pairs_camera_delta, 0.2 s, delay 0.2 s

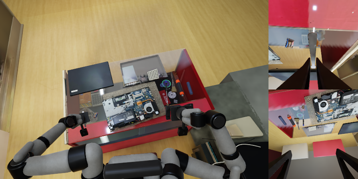R 212 99 848, -9 -13 99, -99 9 -8, 89. L -348 197 1128, -9 12 99, -95 27 -12, 11. Camera 1162, -2 -47 -88

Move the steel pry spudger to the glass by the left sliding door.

L: position x=-52 y=+24 z=+13 rotation rx=-0.3 ry=-1.2 rz=-1.6 grip=-6
